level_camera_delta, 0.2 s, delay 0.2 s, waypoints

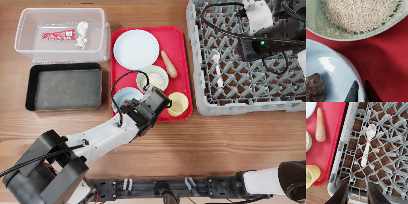R 238 499 307, -12 91 39, 95 0 30, 20. L -35 749 213, -3 88 47, 89 23 -39, 7. Camera 783, 0 95 30, 100 0 0

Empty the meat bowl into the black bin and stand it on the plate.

R500500500500500500501 L502484503500500500493
